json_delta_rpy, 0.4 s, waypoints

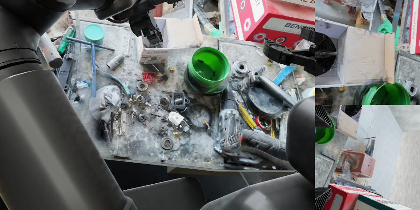R 371 -226 241, 81 11 -57, 15 -99 2, 105. L 525 5 55, 8 -51 -86, -100 -2 -8, 6. Camera 79 236 702, 33 -25 -91, -23 -96 18

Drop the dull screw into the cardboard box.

{"left": {"position": {"x": 0.1, "y": 0.0, "z": 2.2}, "rotation": {"roll": -0.1, "pitch": 0.0, "yaw": 0.0}, "grip": 0.20}}
